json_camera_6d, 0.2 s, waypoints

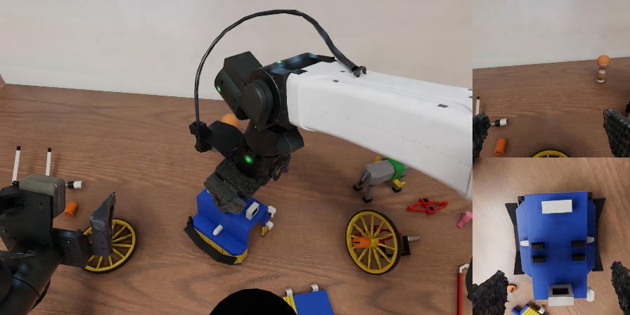R 3 55 536, -24 56 79, 60 -56 57, 82. L -237 60 463, 11 -61 79, 99 16 -1, 92. Camera 567, 3 -70 -71
{"right": {"position": [0.003, 0.055, 0.536], "rotation": [-0.766, -0.612, 0.198, 0.597, -0.561, 0.574], "gripper": 0.082}, "left": {"position": [-0.237, 0.060, 0.463], "rotation": [0.121, -0.777, -0.618, 0.987, 0.162, -0.010], "gripper": 0.092}}

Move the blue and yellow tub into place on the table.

{"right": {"position": [0.006, 0.059, 0.539], "rotation": [-0.761, -0.613, 0.214, 0.607, -0.556, 0.568], "gripper": 0.083}, "left": {"position": [-0.237, 0.060, 0.463], "rotation": [0.121, -0.776, -0.619, 0.987, 0.162, -0.010], "gripper": 0.092}}
